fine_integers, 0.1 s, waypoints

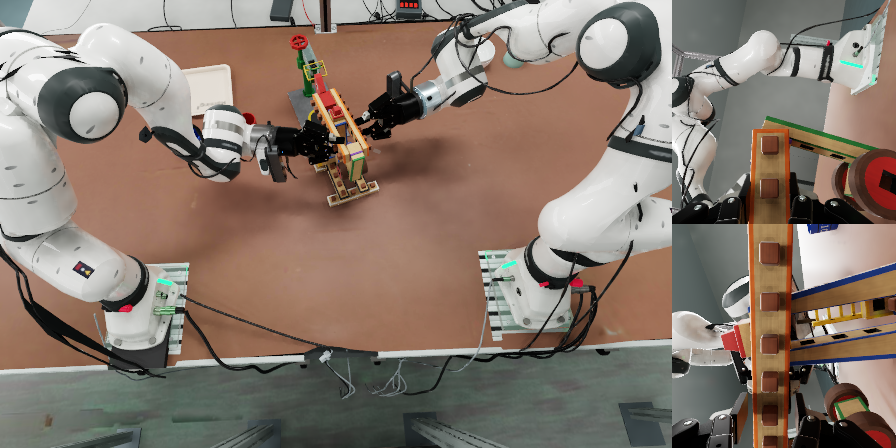R 357 -77 220, -41 91 0, -18 -8 -98, 44. L 301 -23 227, -20 -98 9, -19 -5 -98, 32. Camera -257 11 1030, 39 -1 -92, -5 -100 -1
35676,-7674,21998,-15856,-1721,4844,4357,30067,-2312,22710,-261,-19488,20926,3221

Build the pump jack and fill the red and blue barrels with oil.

36734,-10196,22108,-15852,-1769,4910,4288,30097,-2327,22728,-287,-19472,20964,62
